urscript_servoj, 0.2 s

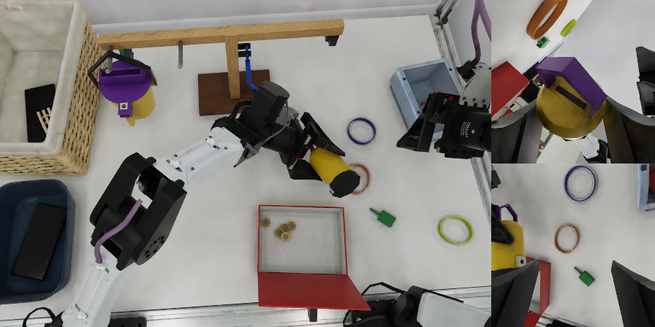R joints -21 82 68 -49 -26 -9, 309 -348 175, 53 25 -81, 0 -96 -29, 77. L joints -43 140 101 -4 52 -92, 307 -186 96, -20 -89 -42, 54 -46 71, 58. Camera 68 -4 811, 33 -1 -94, -7 -100 -1
servoj([-0.3688, 1.4333, 1.1903, -0.8601, -0.4582, -0.1555]) # right
rq_move(11) # right
servoj([-0.7485, 2.4420, 1.7647, -0.0754, 0.9054, -1.6014]) # left
rq_move(72) # left

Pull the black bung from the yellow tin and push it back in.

servoj([-0.3564, 1.2027, 0.9651, -0.7089, -0.5506, 0.0385]) # right
rq_move(0) # right
servoj([-0.7458, 2.4381, 1.7629, -0.0733, 0.9029, -1.5990]) # left
rq_move(203) # left
